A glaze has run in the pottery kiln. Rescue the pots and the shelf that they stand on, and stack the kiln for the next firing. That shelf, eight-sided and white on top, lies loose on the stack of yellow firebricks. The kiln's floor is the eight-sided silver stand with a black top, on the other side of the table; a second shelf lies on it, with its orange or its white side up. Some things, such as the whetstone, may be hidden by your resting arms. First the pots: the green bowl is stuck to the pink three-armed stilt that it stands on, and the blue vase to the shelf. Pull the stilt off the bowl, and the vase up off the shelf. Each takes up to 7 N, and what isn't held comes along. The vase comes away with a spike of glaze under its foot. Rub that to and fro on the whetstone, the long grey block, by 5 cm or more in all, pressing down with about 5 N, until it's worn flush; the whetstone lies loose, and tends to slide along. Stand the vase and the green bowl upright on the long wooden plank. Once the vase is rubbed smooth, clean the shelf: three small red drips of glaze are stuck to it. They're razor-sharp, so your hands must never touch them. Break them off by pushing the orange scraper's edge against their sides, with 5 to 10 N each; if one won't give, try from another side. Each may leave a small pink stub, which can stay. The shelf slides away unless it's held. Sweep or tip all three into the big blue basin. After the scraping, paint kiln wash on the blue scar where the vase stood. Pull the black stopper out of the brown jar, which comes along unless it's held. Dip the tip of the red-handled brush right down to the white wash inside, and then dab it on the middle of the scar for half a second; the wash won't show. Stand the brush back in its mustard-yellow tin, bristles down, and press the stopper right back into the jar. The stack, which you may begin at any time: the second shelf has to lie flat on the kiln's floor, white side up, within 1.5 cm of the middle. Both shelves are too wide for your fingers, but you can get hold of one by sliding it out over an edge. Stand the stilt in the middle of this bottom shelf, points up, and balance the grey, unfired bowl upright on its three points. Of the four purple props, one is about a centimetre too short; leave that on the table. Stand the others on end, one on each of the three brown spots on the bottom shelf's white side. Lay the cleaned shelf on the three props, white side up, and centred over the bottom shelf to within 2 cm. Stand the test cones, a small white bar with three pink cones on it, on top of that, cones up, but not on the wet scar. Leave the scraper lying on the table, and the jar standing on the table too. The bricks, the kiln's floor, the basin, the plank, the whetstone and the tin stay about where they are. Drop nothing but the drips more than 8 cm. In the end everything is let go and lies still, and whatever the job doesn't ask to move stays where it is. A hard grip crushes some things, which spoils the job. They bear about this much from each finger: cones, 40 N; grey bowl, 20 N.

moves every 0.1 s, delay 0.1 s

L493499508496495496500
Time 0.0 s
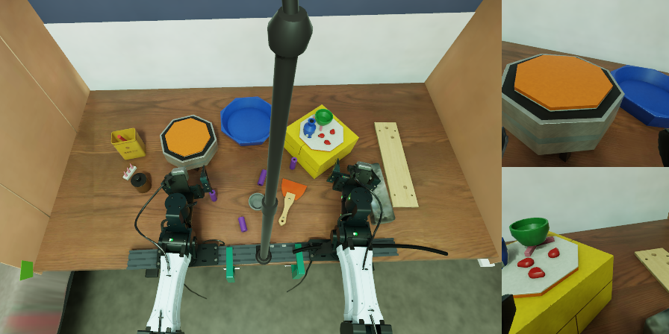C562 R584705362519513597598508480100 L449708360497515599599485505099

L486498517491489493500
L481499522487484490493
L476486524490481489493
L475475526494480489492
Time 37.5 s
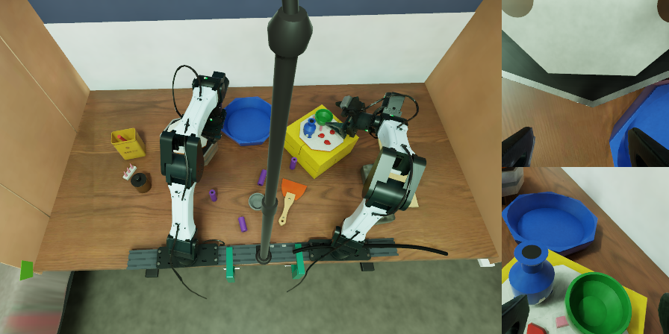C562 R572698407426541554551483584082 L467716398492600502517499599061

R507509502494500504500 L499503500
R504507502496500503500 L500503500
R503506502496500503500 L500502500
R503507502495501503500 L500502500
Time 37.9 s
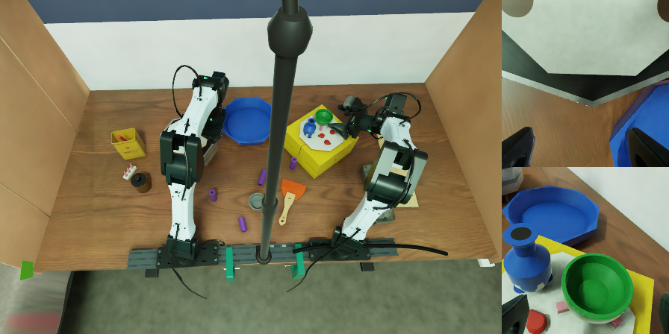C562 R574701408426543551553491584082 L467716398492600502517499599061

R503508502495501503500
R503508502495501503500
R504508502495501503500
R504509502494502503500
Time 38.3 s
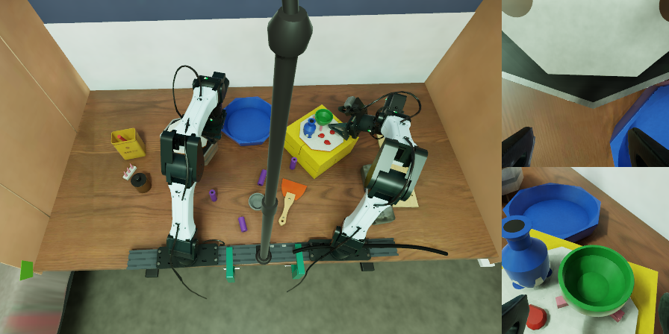C562 R576704408425544550554497584082 L467716398492600501517500599061

R503507501496501502500
R502504501497501502500
R501502501
hold
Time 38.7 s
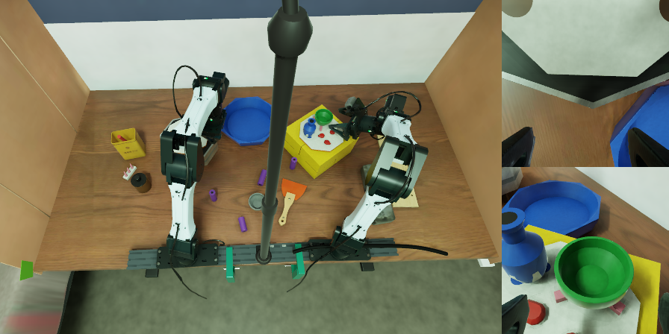C562 R576705408425545549555500584082 L467716398492600501517500599061

hold
hold
hold
hold
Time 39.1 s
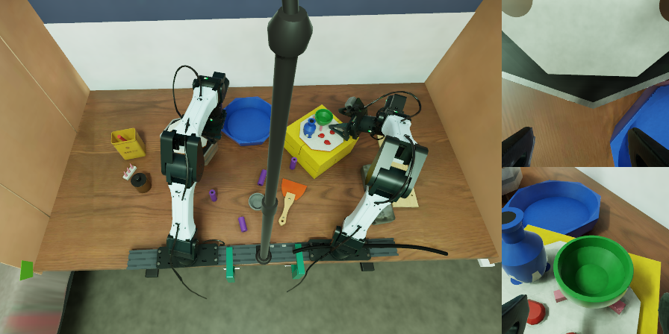C562 R576706408425545549555501583082 L467716398492600501517500599061

hold
hold
hold
R491504504
R484509507
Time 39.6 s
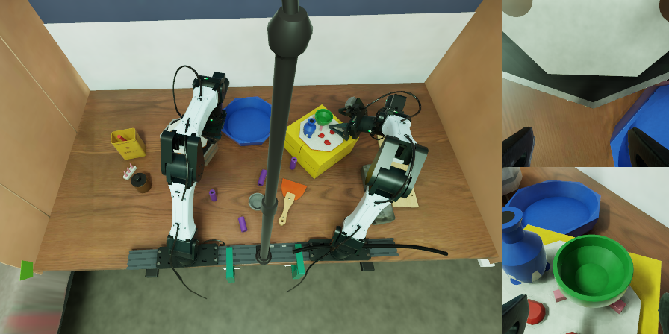C562 R577705410426544550556499583082 L467716398492600501517500599061

R481513504497499502500
R477518499493499503500
R480518500494499502500
R482518500494500501500
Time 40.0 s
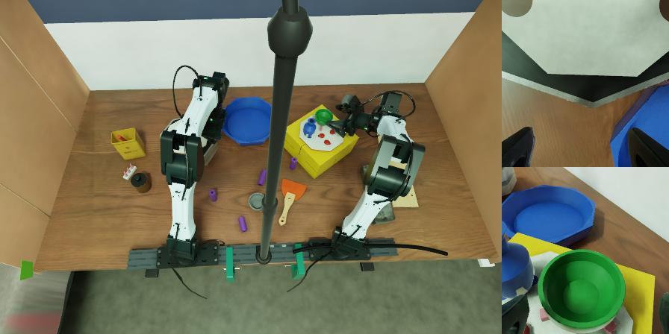C562 R573706413425542551555497583082 L467716398492600501517500599061

R483518499494500501500
R485517498494500501500
R487517498495500501500
R487516499495500501500
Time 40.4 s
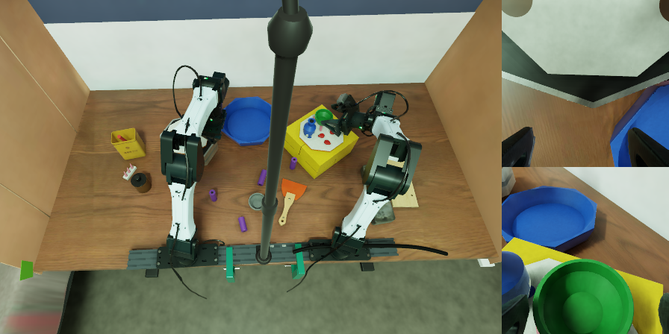C562 R570707415425542551556498583082 L467716398492600501517500599061

R489515497495500500500
R490513496495500500500
R492512497497500500500
R492511498
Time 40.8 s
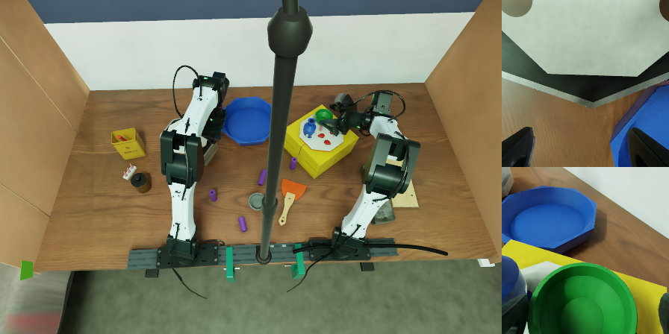C562 R569708416426543551556499583082 L467716398492600501517500599061

R491511497497499500500
R491512496497499500500
R492511496497499499500
R493510495497499499500
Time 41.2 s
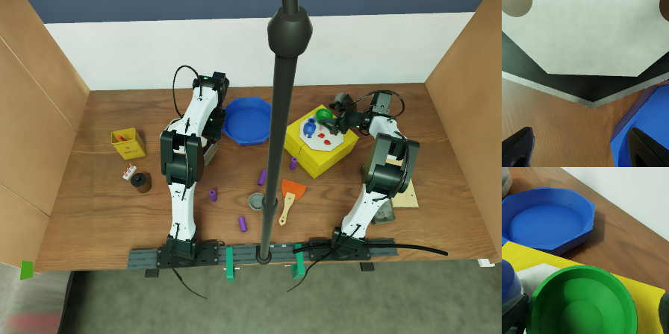C562 R569708416425542551556499583082 L467716398492600501517500599061

R493510495497499499500
R493510495497499499500
R494509495
R496507496
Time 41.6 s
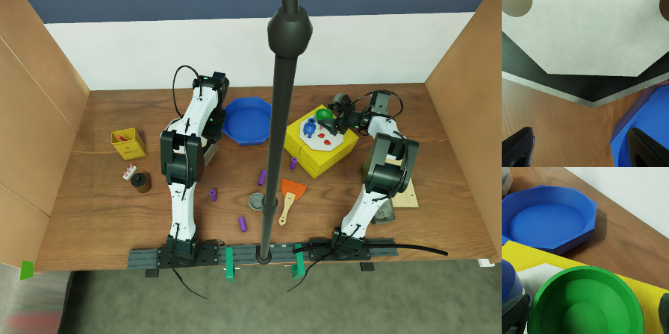C562 R568710416425544550556500583082 L467716398492600501517500599061

R498504498
R499502499
hold
hold
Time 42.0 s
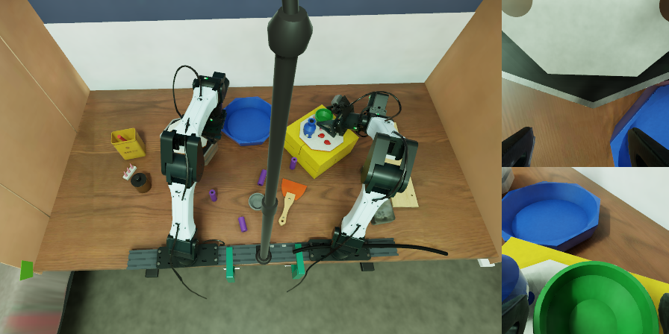C562 R567711415426544550556501583082 L467716398492600501517500599061

hold
R500500500500500500466
R500500500500500501466
R500500500500500501483
R500500500500500501483
